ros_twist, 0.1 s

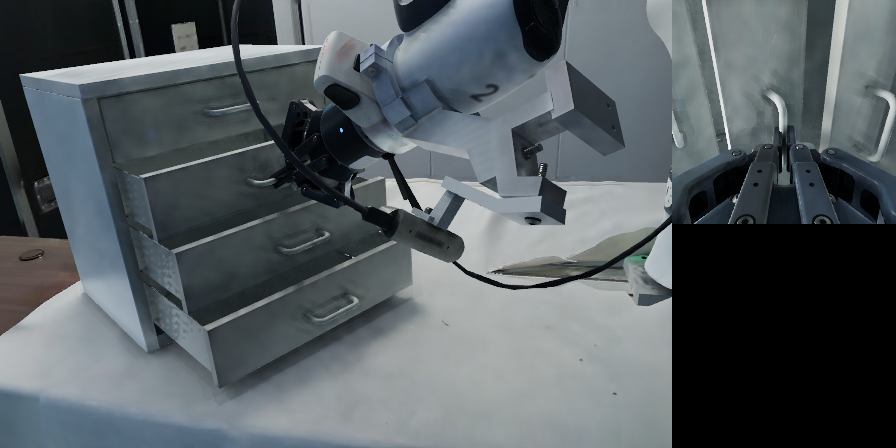R 507 159 214, 81 -31 -50, -42 27 -86, 7. Camera 243 750 409, 30 -88 -38, -95 -29 -8

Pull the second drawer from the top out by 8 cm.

twist: {linear: {x: 0.000, y: 0.000, z: 0.000}, angular: {x: 0.00, y: 0.00, z: 0.00}}
gripper: {position: 0.032}
